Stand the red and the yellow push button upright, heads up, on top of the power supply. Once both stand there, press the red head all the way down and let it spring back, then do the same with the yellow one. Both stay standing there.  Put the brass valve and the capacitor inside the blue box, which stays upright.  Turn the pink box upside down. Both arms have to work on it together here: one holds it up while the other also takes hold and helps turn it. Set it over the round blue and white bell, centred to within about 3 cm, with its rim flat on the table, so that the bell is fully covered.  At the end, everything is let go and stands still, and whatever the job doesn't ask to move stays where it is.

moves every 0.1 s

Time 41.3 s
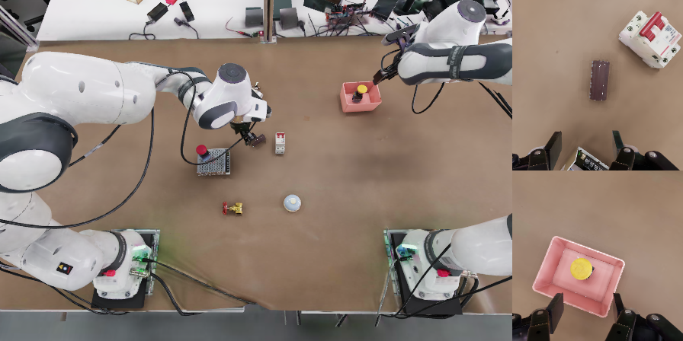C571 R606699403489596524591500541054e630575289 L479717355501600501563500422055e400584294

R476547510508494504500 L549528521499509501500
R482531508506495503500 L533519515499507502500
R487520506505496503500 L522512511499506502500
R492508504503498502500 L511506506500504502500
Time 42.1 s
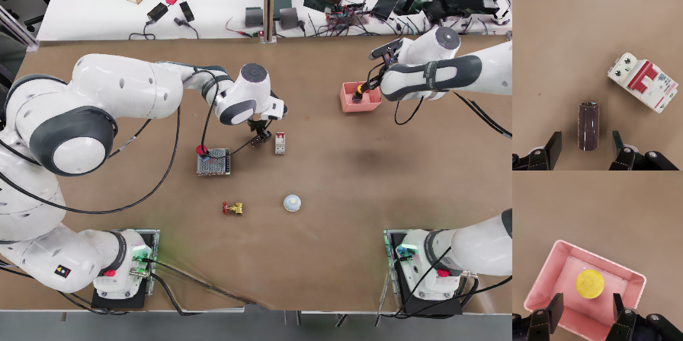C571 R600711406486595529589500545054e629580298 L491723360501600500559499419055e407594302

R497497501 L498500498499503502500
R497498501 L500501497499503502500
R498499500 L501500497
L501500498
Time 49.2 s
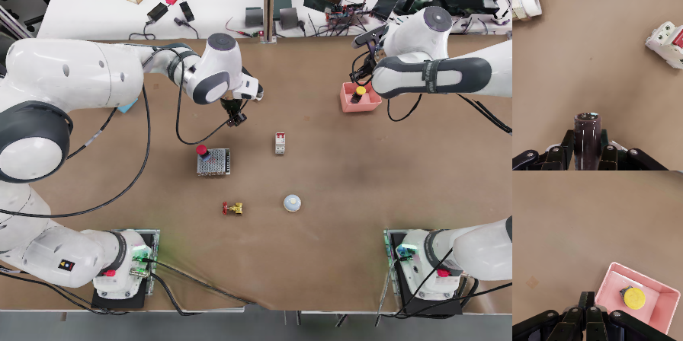C571 R579693401484594529588500548001e625574286 L469708368499600497559499419029e396583296

R497501501 L503502504
R501504502500496500540 L497502506
R505508504500494500540 L492502508499499499490
R517518507500489500540 L476502514498498498490
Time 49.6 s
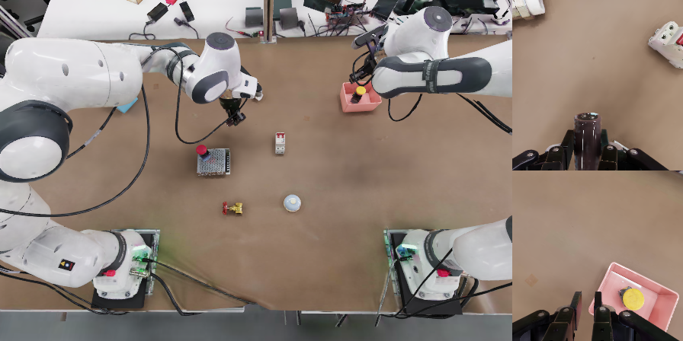C571 R580693401484594529586499551022e625574287 L468708369499600497560499420029e395583296

R527529511500485501539 L462502517498497497490
R536540514500481502526 L443501522496497495490
R539546518500480503513 L430500522495496493490
R534544519500482503500 L423498523495495492490
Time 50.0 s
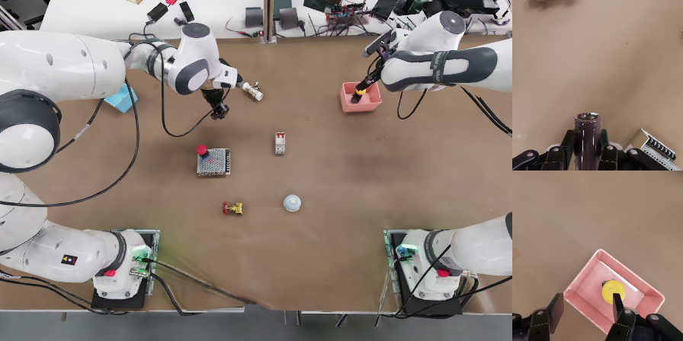C571 R592702401480595524574498568054e629576291 L450709377501600494564495423029e389583298

R526539520501485504500 L420497522496495492490
R513528520502489504500 L422496521497495492490
R504520519502493505500 L425496520497495492490
R497512517502496505500 L427497520497495492490
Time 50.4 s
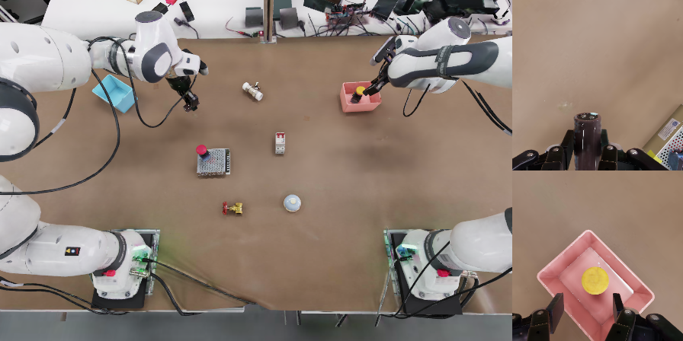C571 R600710403477595521565499576054e633579297 L424709386507599490569489428029e380581298

R494507514502499504500 L428497521496495492490
R493505513502500504500 L428497522496495492490
R494505512502501504500 L429496525496495492490
R494505511501501504500 L431496529496495491490
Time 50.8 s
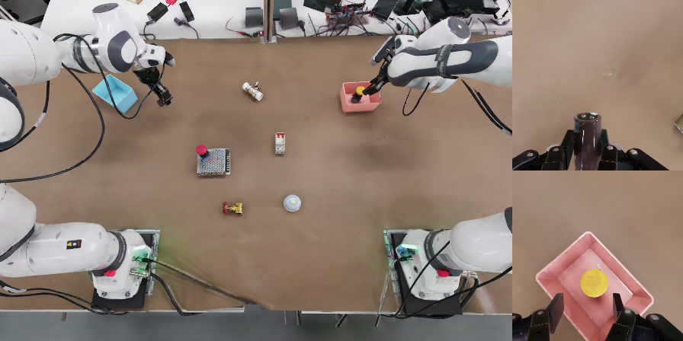C571 R600710404477595521564499577054e633580298 L397707392511599487573483434029e372581300

R495505511501501504500 L432499533496495491490
R496506511501501503500 L433503536496495490490
R498505509 L433506538496495490490
R499504505 L433507540496495490490
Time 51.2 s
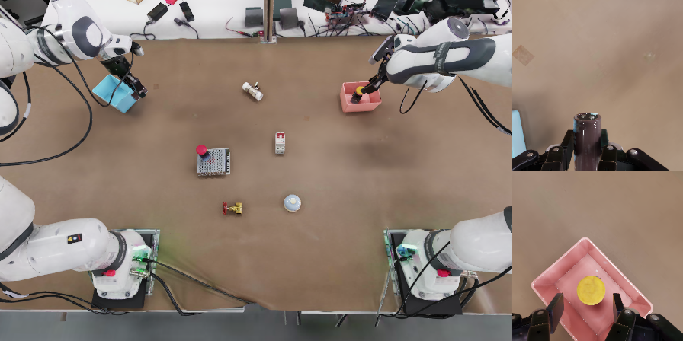C571 R599711407474594521564500577054e633581300 L372706399516597484576477440029e364586304

R499502502 L433507541496495490490
L439508540497496490490
R500497499 L444510539498496490490
R500497498 L457514535499497491490
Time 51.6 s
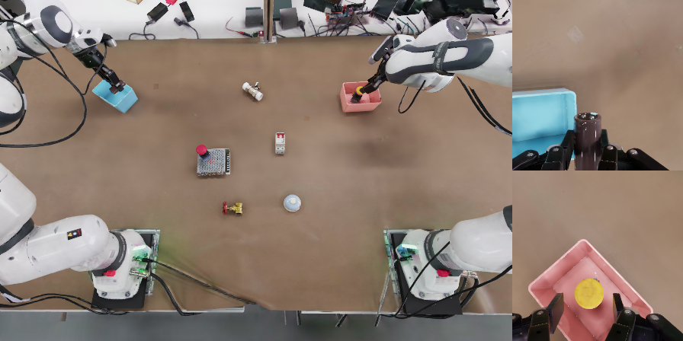C571 R598712407474594522564500577054e634582301 L350706407522596480579471446029e355595312

R501497498 L467518531499498492490
R501498498 L481518526500499493490
R501498498 L491516522500500493490
R501498498 L499511517501500494490
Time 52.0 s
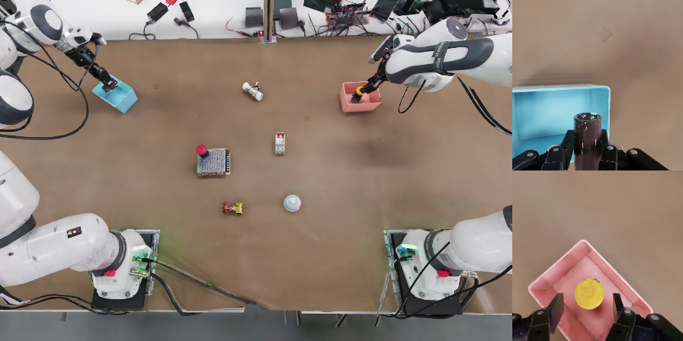C571 R598712407474594522564500577054e634582301 L341711411525595479580468449029e350603317

R501498497 L503506513502501494490
R501498498 L505503511502501495490
R501498498 L506502509502501495490
R501498497 L506503508502501495490
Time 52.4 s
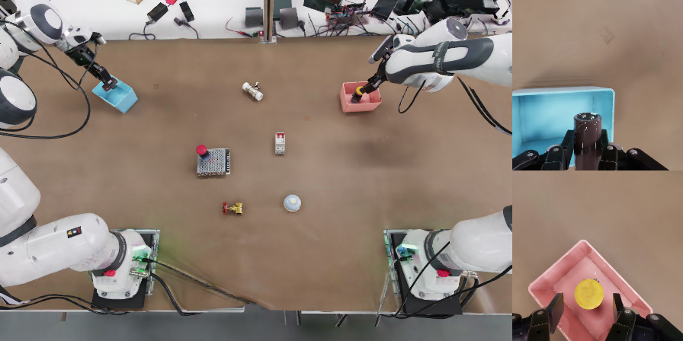C571 R598712407474594522564500577054e634582301 L341711413526594479579467449029e350605318

R501498497 L506504507502501495490
R501499497 L504505506501501496490
R501500497 L502504504
R501501496 L501502503
